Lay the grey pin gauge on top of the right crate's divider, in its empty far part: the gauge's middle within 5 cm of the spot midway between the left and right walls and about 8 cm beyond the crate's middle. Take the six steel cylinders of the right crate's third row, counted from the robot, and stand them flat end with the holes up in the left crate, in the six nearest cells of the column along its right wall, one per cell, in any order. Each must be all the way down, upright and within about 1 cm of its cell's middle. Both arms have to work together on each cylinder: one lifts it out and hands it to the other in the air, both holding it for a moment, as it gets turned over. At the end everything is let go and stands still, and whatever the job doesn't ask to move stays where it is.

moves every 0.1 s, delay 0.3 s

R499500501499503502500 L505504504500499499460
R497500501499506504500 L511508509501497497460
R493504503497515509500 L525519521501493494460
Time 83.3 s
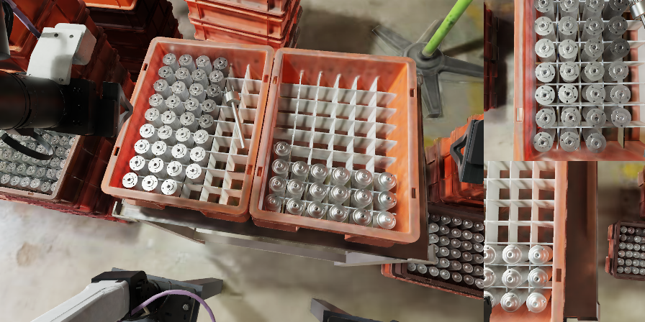C569 R572596284506589545599501484090 L438594309508588547598501482090

R489506505495523513500 L537528531502489491472
R484516507492534517460 L548540543503485488481
R482523508490543520460 L552549551505481485495
R481536507489551520468 L553556557507478484500
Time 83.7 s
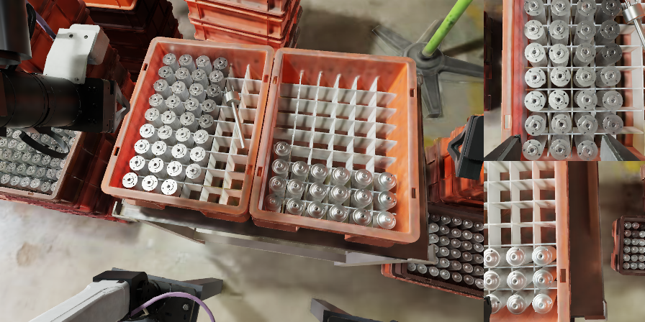C569 R571597285505590543597506477090 L444597311510588547598498483036

R482549506487556520488 L554557560509476483500
R482560507487559517494 L552552560511476483500
R484563511488560513500 L550546559512477483500
R484559513490561509500 L539536549511481486500
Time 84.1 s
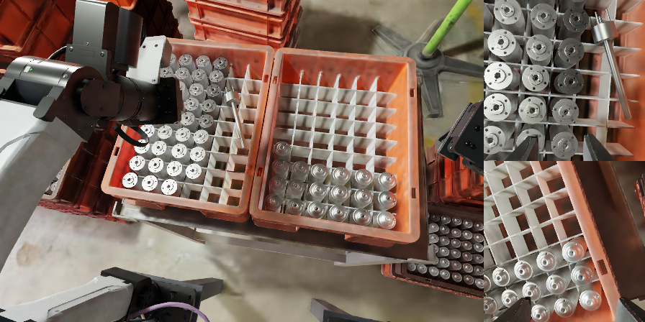C569 R564605288501594533581518444043 L462617322515588546599487494024

R486554515492561506500 L530530539510485489500
R489546514494555503500 L519523524508489492500
R491541511495549500500 L513520514506492495500
R495533507497538499500 L509515508504495497500
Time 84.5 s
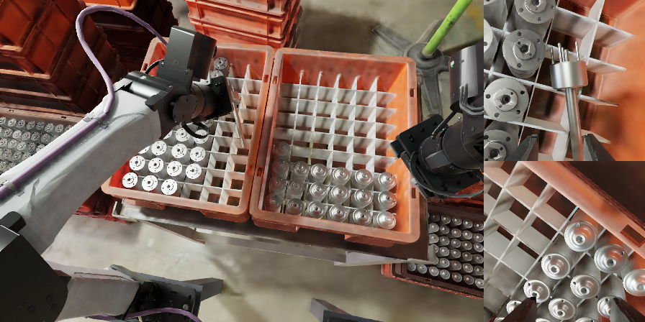C569 R557625290501599515538514408040 L477635335517584552596475510024

R497528504498529498500 L507511506503496499500
R501520501498518498500 L505507505502497500500
R502514499498511497500 L502505503502497500500
R503509498498506497500 L500505501
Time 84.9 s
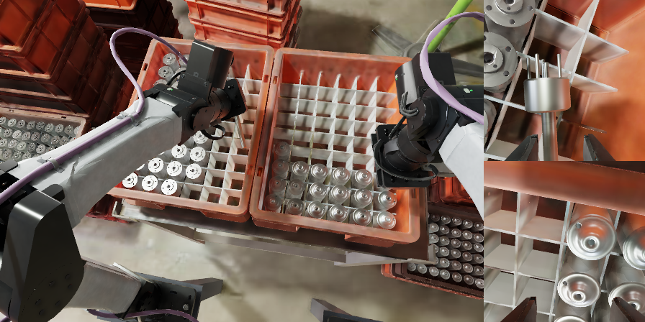C569 R553638294503600509495509401040 L482642339518580557594469514024

R503507496497503497500 L499505501
R503505494497502497500 L498505500
R503505493496501497500 L498505500
R502505493496501497500 L498505500
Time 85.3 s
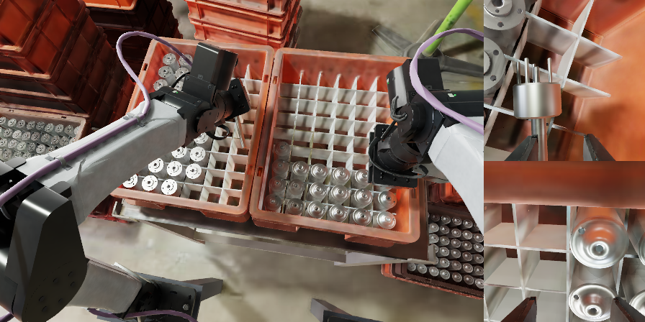C569 R552641296504599510484511402040 L483642340518579558594468514024

R502505493496501497500 L498505500
R502505493496501498500 L498505499
R502505493496500498500 L498505499
R502505492496500498500 L498505499
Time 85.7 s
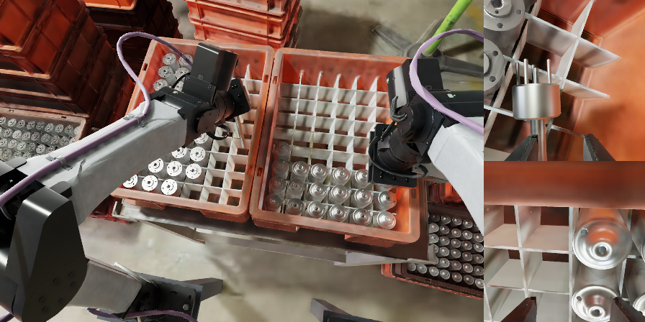C569 R553641296505599511483511402040 L484642340518579559594468514024

R502505492496500498500 L498505499
R502505492496500498500 L498505499
R502504492496500498500 L498505500
R502504493496500498500 L499504500
R502504493496500498500 L499503500
R502504493496500498500
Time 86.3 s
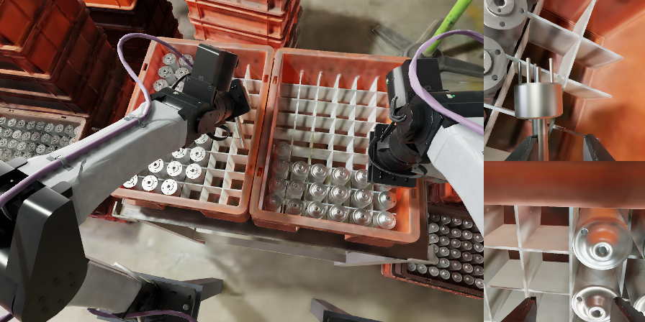C569 R553641296505599511483512402040 L483642340517579559594468515024

R502503493496500498500
R502503493496500498500
R502504493496500498500
R502503493496500498500
R502503493496500498500
R502503493496500498500
R502503493496500498500
R502503493496500498500
R502503494496500498500
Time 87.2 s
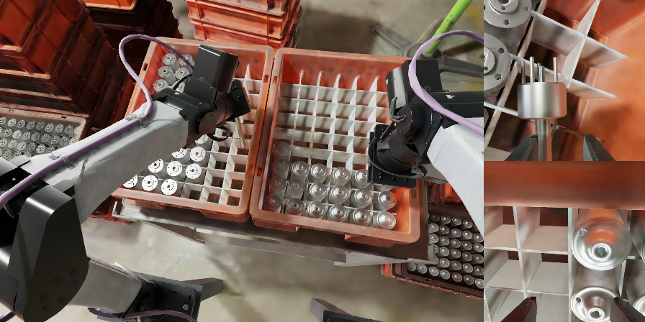C569 R553641296505599511483511402040 L483643340517579559594469516024

R501502495497500499500
R500501497
hold
hold
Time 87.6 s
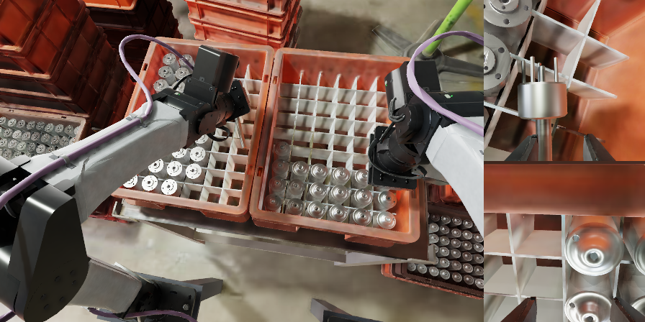C569 R553642295506599508483509402040 L483643340517579559594469516024

hold
L501502497499500501500
L501503495
L501505492498500501500
L500506491497500501500
L499505492
L499502494
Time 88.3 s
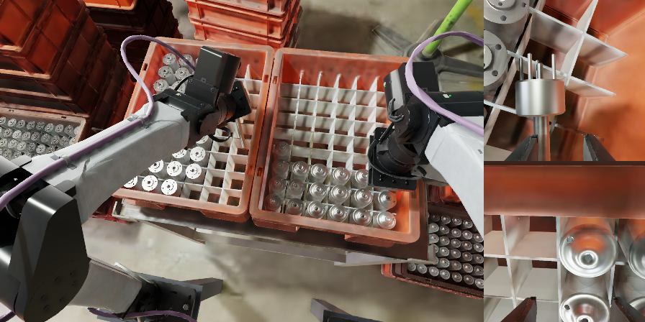C569 R553642294506600507483508402040 L484644339516579558594469516024

L498501495
L500497498
L500496500
L500496500
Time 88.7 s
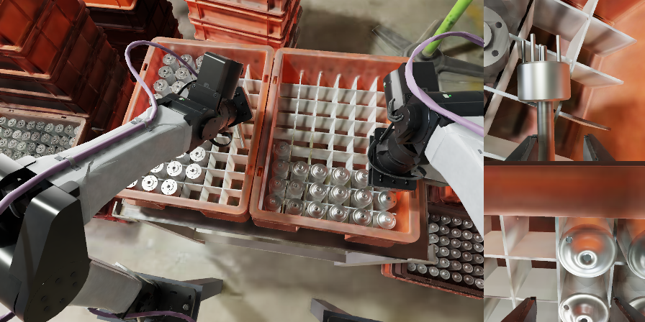C569 R553642294506600507483508402040 L484646337516581557594470516024

L500496501
L500496500
L500496500
L500496500
L500496500
L500496500
L500496501
L500495501
L500495502
L500495502
L501495502
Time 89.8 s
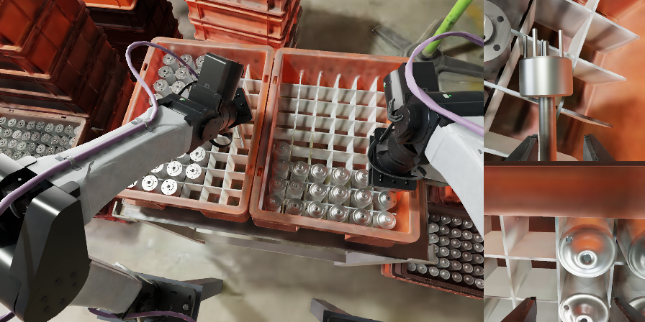C569 R553642294506600507483508402040 L484646336515581556594471516024

L501495502
R500500499 L500498502
R501500497501501500500 L500501502500500500500
R501500497 L500507501499500501500
R501501497 L500511501498500501500
R501499498 L500512500
L500511500498500501500
R501498500 L500509501498500501500
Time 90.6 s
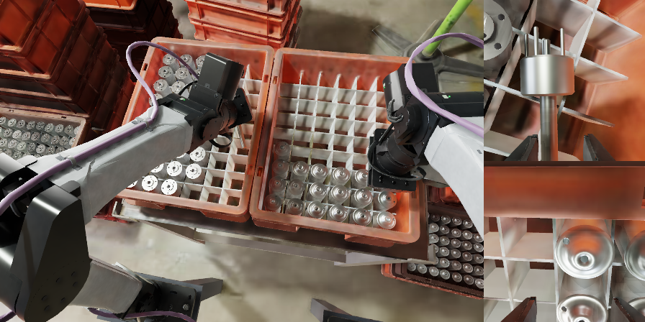C569 R553643293506600506483507402040 L483647336515582555594471517024

R501498500 L500511500
R501498500 L500508501
R501498500 L500506501499500501500
R501498500 L500506501
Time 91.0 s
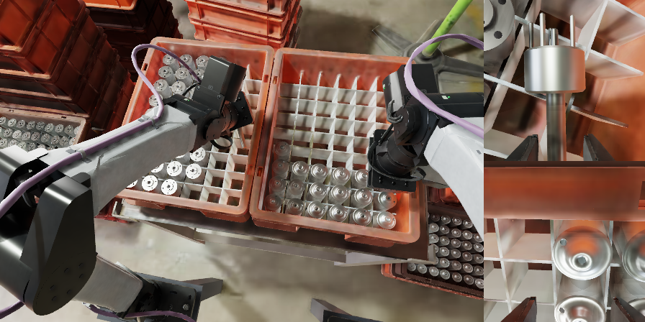C569 R553643293506600506483507402040 L483650336514584553595473518024

R501498500 L500506501
R501498500 L500504501
R501498500 L501502501
L501502502
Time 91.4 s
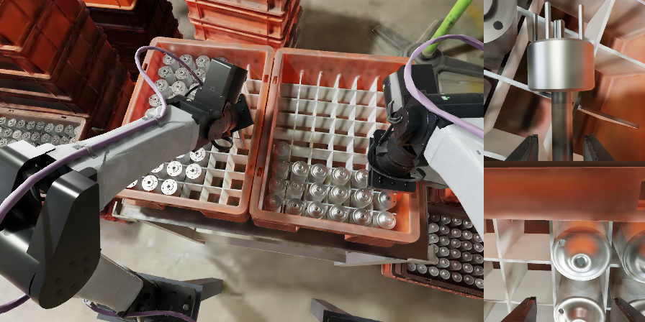C569 R553643293506600506483507402040 L483652336513585552595475518024

L501502502
L500502502
L500502502
L500501502
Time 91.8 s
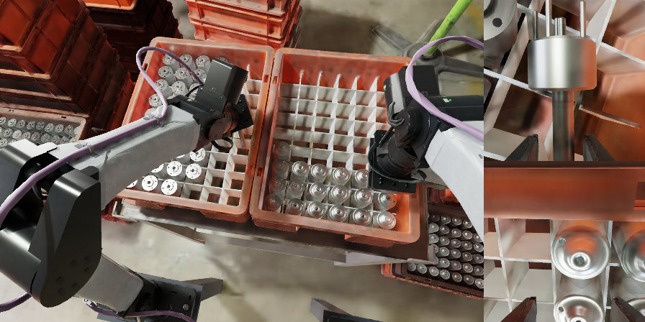C569 R553643293506600507483508402040 L483653335512585551595475518024

L501501502
L500501502
L500501502
L500501502
L500501502
L500501502
L500501502
L500502501
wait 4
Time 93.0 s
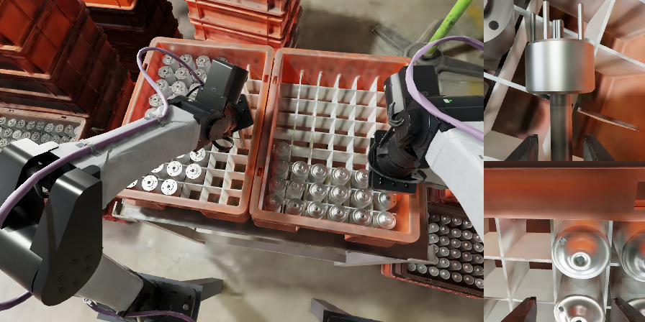C569 R553643293506600508483509402040 L483653336513584552595475518024

L499502499499500500476
L499501499499500500476
L500501499499500500491
L500501498499500500491
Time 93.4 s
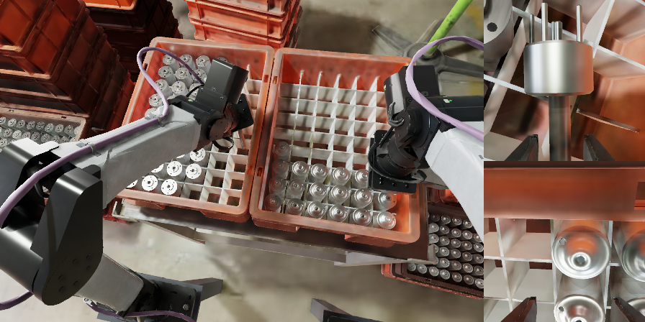C569 R553643293506600508483509402040 L483653336513584552595474518017

L500501499499500500491
L500493500501500499491
L501486501503500498491
L501486501503500498491
L501486501503500498491
L501486501503500498491
L501486501503500498491
L501487501503500498491
L501487502503500498491
L502481503503500498491
L503474503
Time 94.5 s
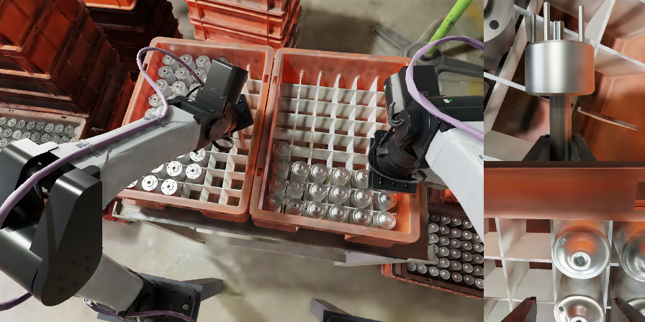C569 R553643293506600508483509402040 L483652336513584552595475518010

L503461504503500498491
L505447508504500498491
L506437510505500497491
L506436509505500497491
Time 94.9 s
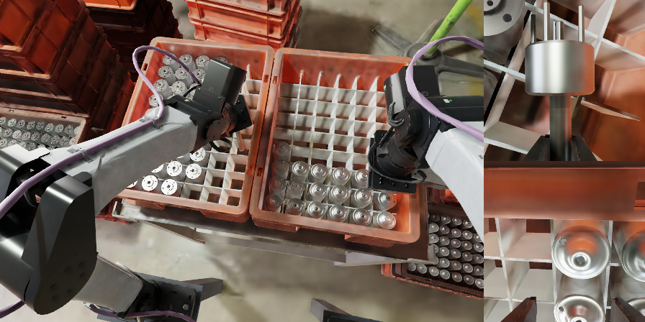C569 R553643293506600508483509402040 L482651334512585551595476518010

L511446504503502499491
L517456500502503500491
L532471496501506501491
L542482495502509501491
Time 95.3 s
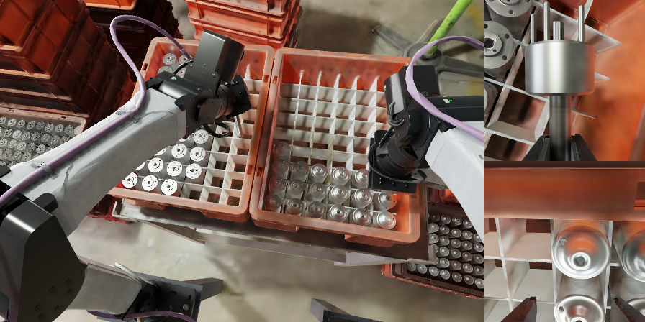C569 R553643293506600508483509402040 L484635336514584553595474518010

L552490496502510502491
L557498498502511503491
L560501500502511503491
L561501500503511503491
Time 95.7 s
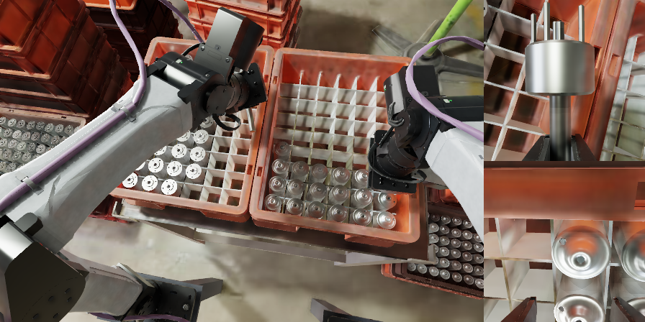C569 R553643293506600508483509402040 L493626333518583553596473509010

R500503500498500500500 L561504503504510502491
R500507499497500500500 L562509505505510502491
R500514498494500500500 L555517507504509502491
R500521497491500500500 L549522509504508502491
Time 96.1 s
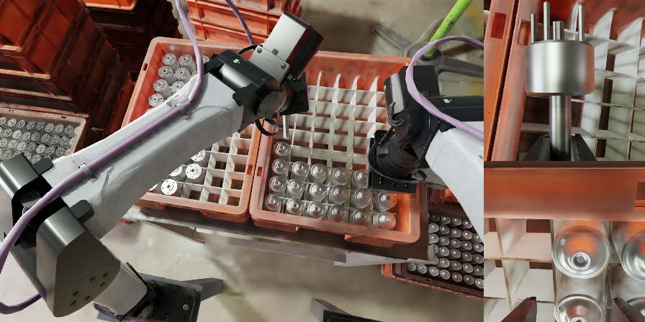C569 R553643293506600508483509402040 L513628330523584549597476495010

R501524496490500500500 L535521512505506501491
R501522496491500500500 L527518515506504499491
R504513497494500500500 L519513517506502498491
R508508498496499500500 L516511518506501498491
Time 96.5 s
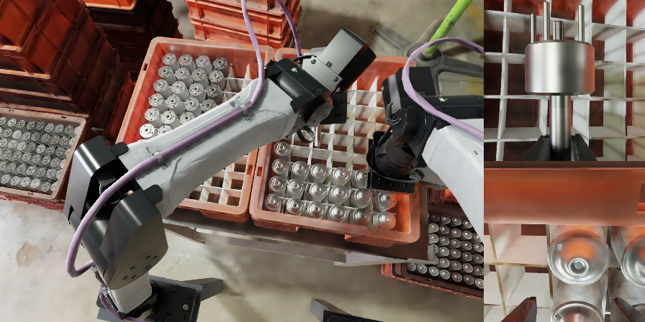C569 R553645293506600504483505402040 L529635327525585546597480485010

R512507498497499500500 L514511516506500498491
R515506498497499500500 L512512515505500498491
R513506497496499500500 L511510514505500498491
R511506496496498500500 L509510513505500499491
